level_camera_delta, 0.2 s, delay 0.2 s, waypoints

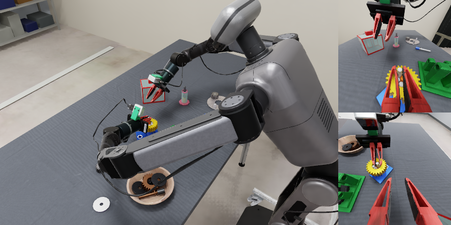R -86 751 1051, -60 58 -55, -72 -9 69, 29. L -98 792 943, 55 27 79, 82 0 -57, 9. Camera 906, 0 63 78, 100 0 0

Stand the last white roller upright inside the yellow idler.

R500500501499499500501 L501505500499500500491
